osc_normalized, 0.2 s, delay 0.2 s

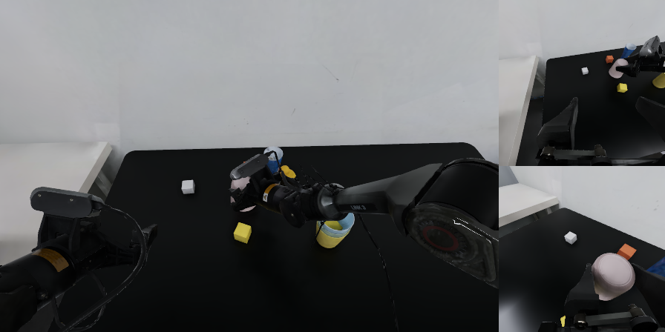R 417 67 98, 64 52 -57, 63 -77 0, 60. L 225 258 247, 75 -15 -64, -20 -98 -1, 100. Camera 20 33 629, 66 2 -75, -1 -100 -4

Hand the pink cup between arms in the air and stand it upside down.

[-0.002, 0.000, -0.037, -0.001, 0.004, 0.002, -0.08, 0.002, 0.000, 0.000, 0.000, 0.000, 0.000, -0.99]
